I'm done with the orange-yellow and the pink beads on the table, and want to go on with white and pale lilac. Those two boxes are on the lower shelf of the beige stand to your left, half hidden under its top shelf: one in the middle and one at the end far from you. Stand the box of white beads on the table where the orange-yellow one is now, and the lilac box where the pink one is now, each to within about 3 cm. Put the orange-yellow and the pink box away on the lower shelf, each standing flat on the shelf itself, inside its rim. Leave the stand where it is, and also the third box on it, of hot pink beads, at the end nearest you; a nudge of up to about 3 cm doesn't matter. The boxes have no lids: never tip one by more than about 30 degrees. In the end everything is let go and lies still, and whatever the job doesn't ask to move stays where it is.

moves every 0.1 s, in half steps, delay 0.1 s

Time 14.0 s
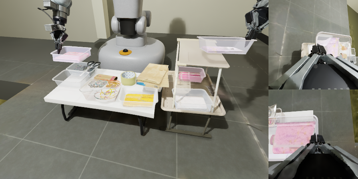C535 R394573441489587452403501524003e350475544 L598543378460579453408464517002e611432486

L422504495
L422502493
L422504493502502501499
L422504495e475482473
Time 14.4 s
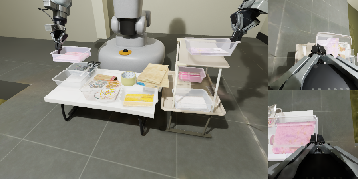C535 R394573441489587452403501524003e350475544 L585543376461580455408465518002e608429483

L424502492e472482472
L424506494502502500499
L426504494
L426502494502502500499
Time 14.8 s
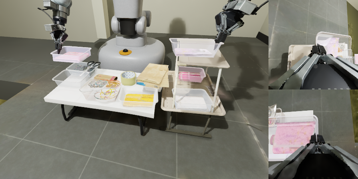C535 R394573441489587452403501524003e350475544 L569544373460580456408464518002e603426478

L424504492
L424504492502502501499
L427504496
L429504495504502499499
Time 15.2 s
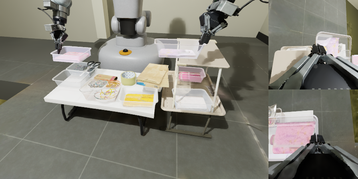C535 R394573441489587452403501524003e350475544 L556544372460581457409464518002e598425473

L427504496
L425506496
L426510500
L426510502502502500499e488512478
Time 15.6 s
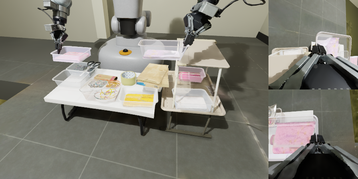C535 R394573441489587452403501524003e350475544 L541545370460582458408464518002e592424467

L426510502e493518479
L426508502502500501499
L429510503
L427512504502502500499e486520477
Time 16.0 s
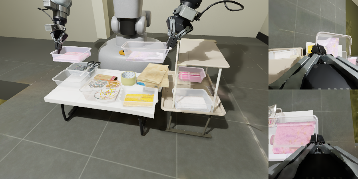C535 R394573441489587452403501524003e350475544 L527547370460582460408464518002e589426462

L428516508e494528477
L428514510502500501499
L428514510
L427514512502502500499e485526473
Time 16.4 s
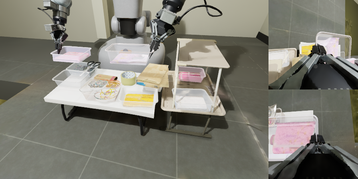C535 R394573441489587452403501524003e350475544 L512549371460583461408464518002e585430457

L431518513e494536475
L431516511504500501499
L429516512
L430512507e483536473
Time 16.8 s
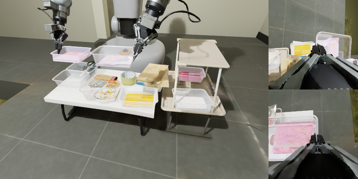C535 R394573441489587452403501524003e350475544 L498553373460584463408464518002e580435452

L434516508e492548475
L434516508502500501499
L432514507
L431512505e473542474
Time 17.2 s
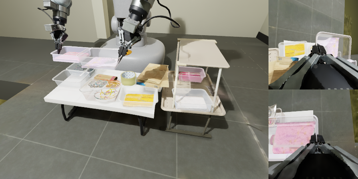C535 R394573441489587452403502524003e350475544 L484556375460584464409464518002e575441446

L434516506502500500499e479554474
L432516509
L431514505
L430514507502500500499e464546478
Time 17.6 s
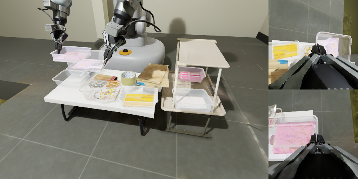C535 R394573441489587452403502524003e350475544 L468560378459585465409464519002e567450441

L435514506e470556481
L433514504
L431514505502500500499
L437514505e464548486
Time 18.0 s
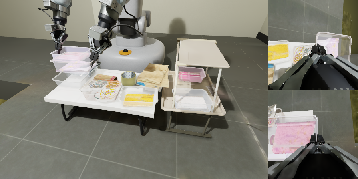C535 R394573441489587452403502524003e350475544 L455562379460585467409464519002e560457437

L465508500e490554492
L472508503
L469506501
L467506502e485538498
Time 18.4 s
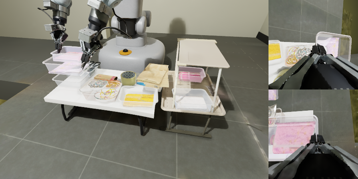C535 R394573441489587452403502524003e350475544 L446565380460586467409464519002e554465435

L477504499e496546499
L484504500
L485502499502498501499
L486502501e494528501
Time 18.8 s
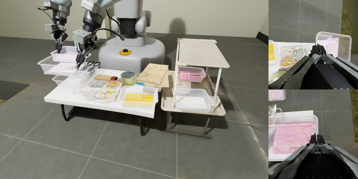C535 R394573441489587452403502524003e350475544 L441565381460586468409464518002e552471435

L489504499e496532501
L488504501
L489502499
L494500500
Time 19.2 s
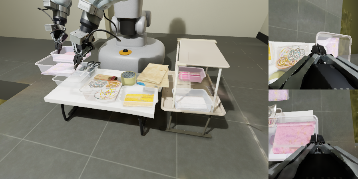C535 R394573441489587452403502524003e350475544 L438566381459586468409463518002e551474435

hold
hold
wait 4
L484520502501500498499
L467542506
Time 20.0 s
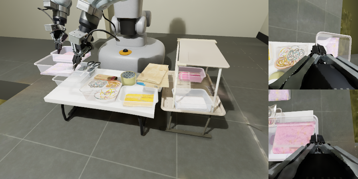C535 R394573441489587452403502524003e350475544 L438567381460586468408464517002e548476435

L453556512
L457560509501502498499
L460556506
L464558505501500496499e451544508
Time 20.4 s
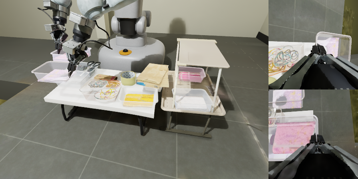C535 R394573441489587452403502524003e350475544 L428578383461587469408465518002e538482435

L472562503e451546512
L482570502501500498499
L494572500501500496499
L502574500
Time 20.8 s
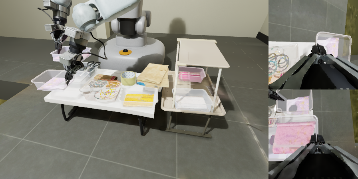C535 R394573441489587452403502524003e350475544 L424592384463588470407467517002e530490438

L500560500
L504550501
L504536501
L501528506e486502503
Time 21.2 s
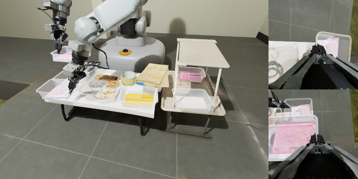C535 R394573441489587452403502524003e350475544 L424602384464588470407468517002e526495439

L499514502500500498523e490496500
L500504500498502499523
L500498500498502500519
L500500502500500500507
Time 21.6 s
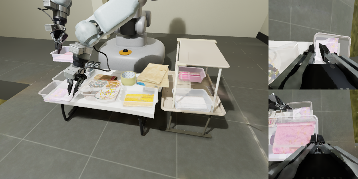C535 R394573441489587452403502524003e350475544 L424603384464588469407468518022e525495440

hold
hold
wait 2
L511470512
L524440523
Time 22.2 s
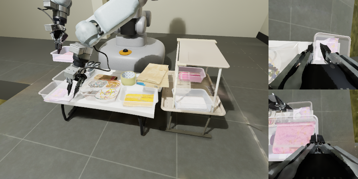C535 R394573441489587452403502524003e350475544 L425603385465588469407469517023e526494439

L528412536
L524402554498504500500
L513400569496506501517
L509402576496506499517
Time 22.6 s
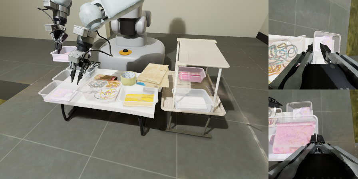C535 R394573441489587452403502524003e350475544 L432583392465588467406470518027e539483436

L508406581496506499513
L509406578496506501505
L511428576496504499500
L510446574494504500500e523490501
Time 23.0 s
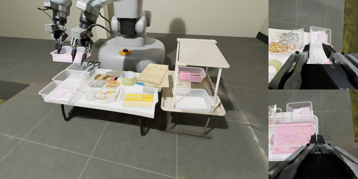C535 R394573441489587452403502524003e350475544 L434566406466587464406471521040e546475435

L509466576496506499500e519504501
L510476574496504501500
L508486572496504501500
L509492568496504499500
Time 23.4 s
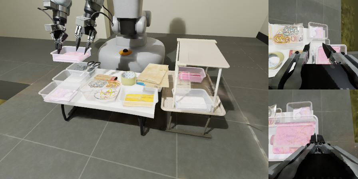C535 R394573441489587452403502524003e350475544 L435560419465586462407472523040e548473435

L509498545
L504500540
L506500533498502499500
L505502536
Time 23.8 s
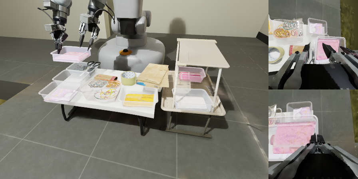C535 R394573441489587452403502524003e350475544 L437560428465585461407473525040e547473435

L503502530
L504502524498502500500
L503502520
L503502520
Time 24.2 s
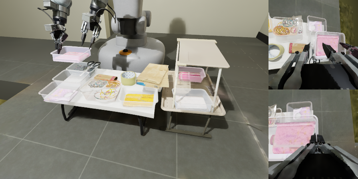C535 R394573441489587452403502524003e350475544 L438560432465585460407474526040e546473435

L502502518
L502502518498502499500
L502502516
L500500510
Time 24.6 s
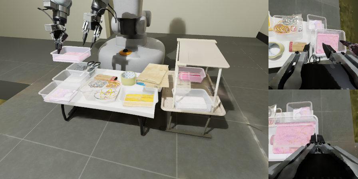C535 R394573441489587452403502524003e350475544 L438560436465585460407474527040e545473434

hold
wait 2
L494522491
L485544481499500502500
L482556478
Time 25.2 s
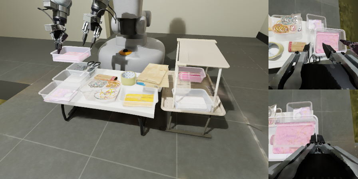C535 R394573441489587452403502524003e350475544 L437562435464584459408474528040e544474434

L482556476
L483542480
L489534482e482500500
L493516489498500500460e487492499
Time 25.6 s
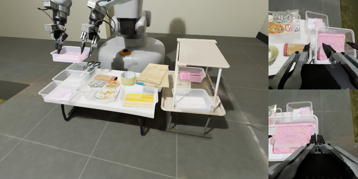C535 R394573441489587452403502524003e350475544 L434572432464584459408474528040e541479435

L498504492498500500460
L498500499500500500471
L500500500500500500490
hold
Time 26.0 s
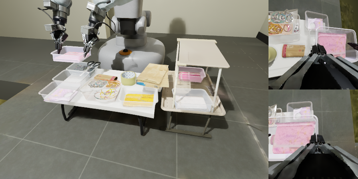C535 R394573441489587452403502524003e350475544 L433573431464584459408474528003e540478435

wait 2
R500500498500502500533
R500500498500502500533
R502500500500500500527
R502502501500500500510
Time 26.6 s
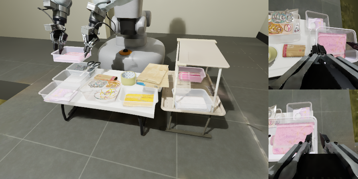C535 R393573441489587452403502525029e350475544 L433573431464584459407474528003e540478435

hold
hold
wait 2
R504476516
R507452529
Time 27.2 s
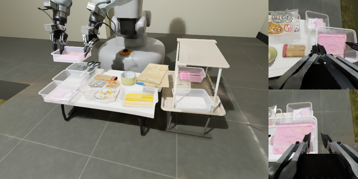C535 R394573441489587452403501525034e350475545 L433573431464584459407474528003e541478435

R507438527 L523498484
R508442525 L548494468
R505450521 L559496463
R499472511 L559494465e554466503
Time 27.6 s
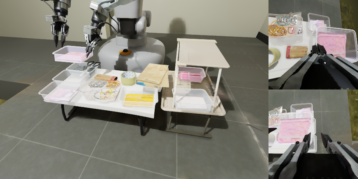C535 R395563447489587452403502525034e350472551 L439572426463583459408473528003e547476435

R500488502 L558488467e557462506
L555484466
L558484467
R498498499 L556482470
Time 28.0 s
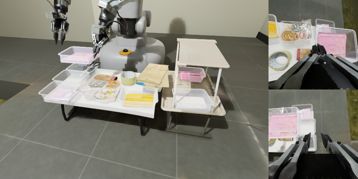C535 R396561448489587452403502525034e350471554 L451569418464583459408474528003e560470437

R498498499 L556482468
L554482468500500502499
L556482468
L554484468
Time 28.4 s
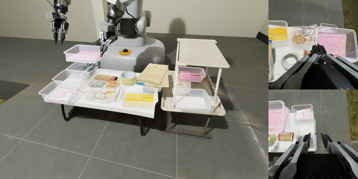C535 R396560448489587452403502525034e350471554 L463565411463583459408472528003e572466440

L531490482
L523492486
L525494485
L529494483
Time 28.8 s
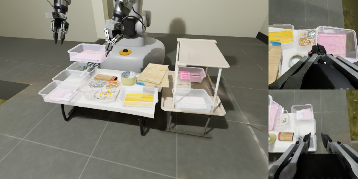C535 R396560448489587452403502525034e350471554 L469562407463583459408472528003e579464444

L521494486
L518496489
L516498490
L515498492
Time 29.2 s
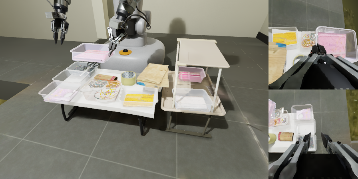C535 R396560448489587452403502525034e350471554 L472561405463583459408472528003e583463446

L515496492
L514498490
L511500493
L507500496
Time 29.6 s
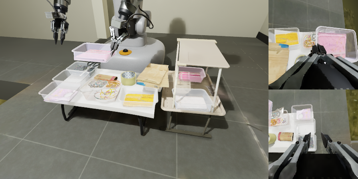C535 R396560448489587452403502525034e350471554 L474560404463583459408472528003e585462447

L505500497
hold
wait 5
R511502493498492500500 L525496485
R521502486494486501500 L550490471
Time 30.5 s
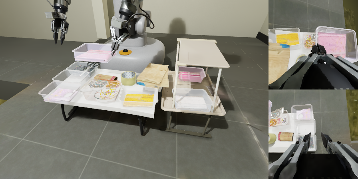C535 R396560447490586450403501523034e350471553 L476560403462583459408472529003e587461449

R528506487492484502500 L563488462
R536510487492480502500 L559486463
R544510485492478500500 L559486463
R543510483492478500500 L561486462500496500499
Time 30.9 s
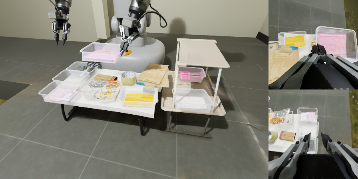C535 R402560443495582444400501510034e350471553 L489557396463583459408473528003e595460455

R541510484490478500500 L563488462
R541510482489478499500 L563488462
R539512484491480498500 L563486462
R537510483489480499500 L561486462
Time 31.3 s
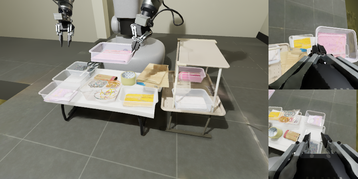C535 R409561439504577437400501494034e350472551 L501555389463583459408473527003e602459461

R541510484489478499500 L563486462500496500499
R539512484491478498500 L562488460
R539512482491478498500 L562486460
R536512481491478498500 L563486462
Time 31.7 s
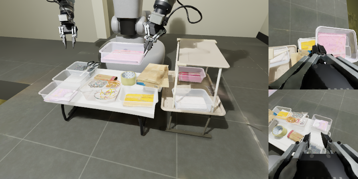C535 R416562435514573433402501480034e350473549 L512553382464584459407473526003e607459466

R539510482491478496500 L565486461500496500499e513484519
R539510482491478496500 L565488463e510482516
R539512482493478498500 L567486463
R538512480493478498500 L567488465
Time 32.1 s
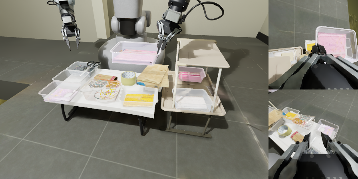C535 R425563430528567431407500463034e350475545 L526550375464584459407473526003e610457470

R540510478493476498500 L568490469
R540512480495476497500 L569492472502498500499
R540508478498476499500e505522470 L572492474e502480510
R539506476498476499500e506524466 L570492476502498500499e502476508
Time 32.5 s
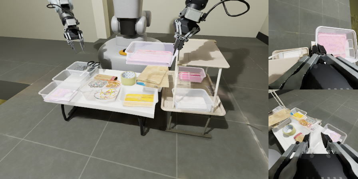C535 R433565426541564435415500447034e350478539 L539548369464584459407472525003e612457474

R541508473498476499500 L576494481504498499499
R539510476498476500500 L572496484504498499499
R541506473500476502500 L576496483504498499499
R541506473500476502500 L573496486504500499499e486454495
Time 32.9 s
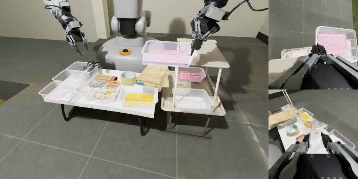C535 R441566422552563443426500433034e352481531 L553547367464585462407471524003e612453475

R541506473501476504500 L575496486503500497499
R537508476503476505500 L578494483503500497499
R539506476503476505500 L579496485503500497499e475458483
R537506474503478505500 L579494485503500495499
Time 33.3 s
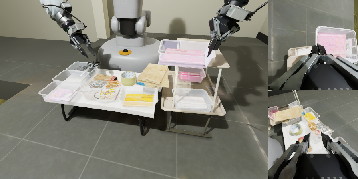C535 R449567417559566454439499421034e355482519 L568547365464587465407471524003e609446474

R537508476504478507500 L579494485503500497499
R537508476504476509500 L577496485504498499499e473480476
R537506476502478510500e528508439 L577498485503498497499e470480470
R535506475502478510500e533508440 L578496483503500495499
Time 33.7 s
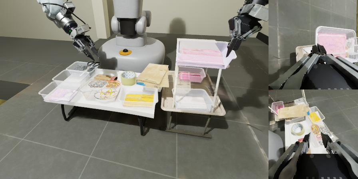C535 R456568414562570464451499413034e359482508 L580546363464588468407471524003e605442470

R539508476504478509500 L580496482503500495499
R537506474502478510500 L579496485503500497499
R537506474502478510500 L577496487503500497499e463506460
R535508477502478510500 L580496488503498497499e460510456
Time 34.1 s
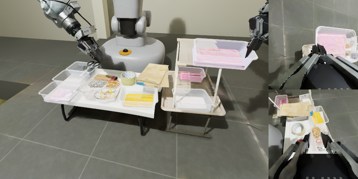C535 R464569409562575477467498406034e367482494 L596546361464589471408471524003e601444464

R537506476500478510500 L582496490503500495499
R535510477500478510500 L581498501
R537512476500478510500 L577498512501498496499
R535514477500480510500 L572498517
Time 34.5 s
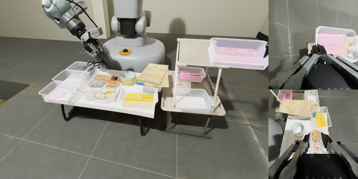C535 R470571405560579487481498402034e376481484 L609545361465590473407472524003e597447459

R536522481500486506500 L569502528e504516499
R533530485501490504500 L567502537e510504508
R533536494501490506500 L562504542501498498499
R538548495501492504500 L560504543
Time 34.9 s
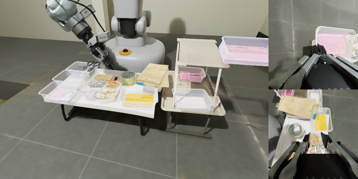C535 R478575401557582493491497400034e387482475 L624546369467590473407472523003e599450460

R545558497 L556502542500498500499
R541566500 L556502542
R541564500 L548506535500496500499
R543564498 L541508531
